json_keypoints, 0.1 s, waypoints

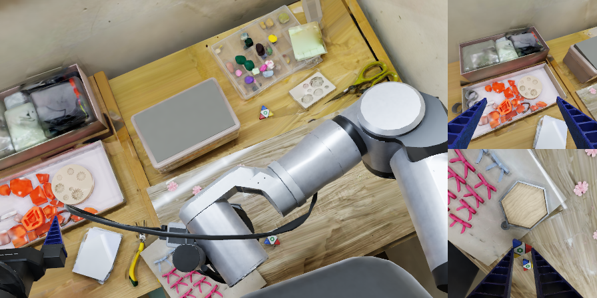R 202 -6 57, -1 0 -100, 91 -41 0, 28. L 339 321 170, 78 -21 -60, -26 -97 1, 103. Camera 181 19 957, 21 -7 -97, -32 -95 0
{"right": {"points": [202.4, -6.0, 176.9, 179.9, 3.6, 57.0, 223.6, -15.8, 56.8]}, "left": {"points": [246.3, 346.7, 241.1, 323.4, 261.7, 170.2, 355.2, 380.9, 169.1]}}

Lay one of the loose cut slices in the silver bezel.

{"right": {"points": [210.0, 45.1, 173.2, 190.2, 48.1, 53.1, 231.1, 40.6, 53.4]}}
